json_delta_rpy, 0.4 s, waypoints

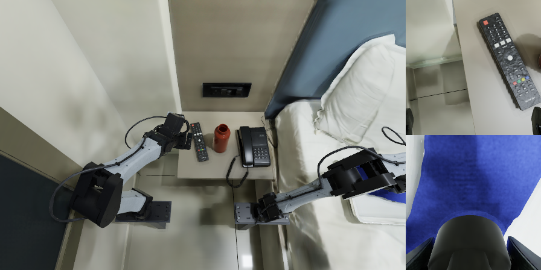R 92 -650 254, -1 -14 -99, -98 -19 4, 59. L 289 115 183, 54 -9 -84, -16 -99 0, 98. Camera -143 8 1012, 47 0 -88, 2 -100 1

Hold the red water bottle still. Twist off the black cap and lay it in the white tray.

{"right": {"position": {"x": 6.9, "y": -18.0, "z": -33.6}, "rotation": {"roll": 5.3, "pitch": -1.0, "yaw": 1.8}, "grip": 0.18}}
